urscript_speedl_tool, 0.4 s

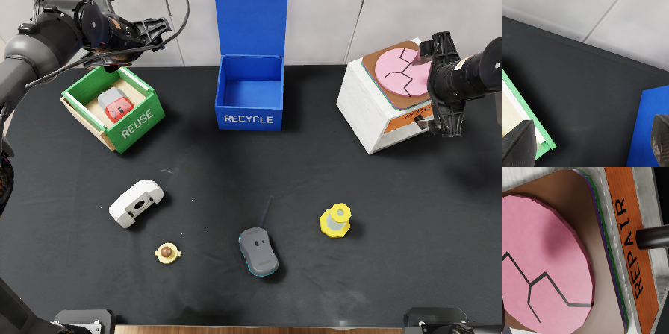R 292 541 413, -7 87 49, 11 49 -86, 100. L -223 522 509, 11 82 56, 93 -29 25, 67. Camera 718, -3 90 44, 100 3 0

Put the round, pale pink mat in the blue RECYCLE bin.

speedl(in_tool([-0.001, 0.000, 0.000, 0.00, 0.00, 0.00]), a=5) # right
rq_move(0) # right
speedl(in_tool([-0.002, -0.119, 0.018, 0.58, -0.17, -0.37]), a=5) # left
rq_move(83) # left
